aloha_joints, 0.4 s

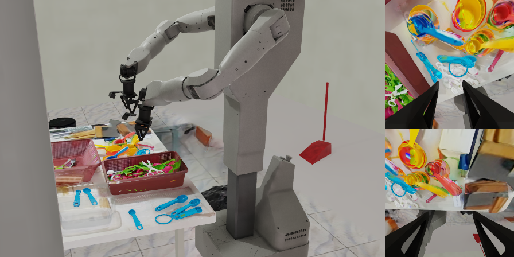R joints -62 -63 88 99 -140 -47 -60, 518 -318 191, 0 0 -100, 0 -100 0, 89. L joints 62 23 -96 -87 123 42 -57, 527 -61 128, 14 -8 -99, -49 -87 0, 49. Torso joints -182. Base. Head 9 54. Camera 1037 1841 884, -35 -87 -34, -93 38 0
[1.084, 0.404, -1.680, -1.526, 2.153, 0.736, -0.988, 0.54, -1.079, -1.097, 1.533, 1.730, -2.436, -0.812, -1.042, 0.99, -0.182, 0.000, 0.000, 0.000, 0.150, 0.946]

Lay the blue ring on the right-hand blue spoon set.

done
